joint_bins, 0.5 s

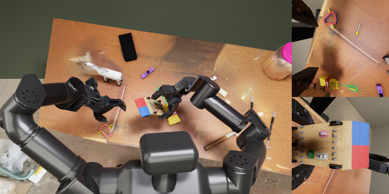R joints -41 -37 55 -102 -7 24 76, 344 -1 129, -32 61 -72, 92 39 -8, 92. L joints -135 42 -169 -116 -178 24 18, 316 190 144, -12 -38 -92, 41 -86 30, 103. Camera 13 58 1315, 32 -1 -95, -1 -100 1

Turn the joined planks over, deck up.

128 128 128 128 128 128 128 125 146 136 144 143 194 130 157 254
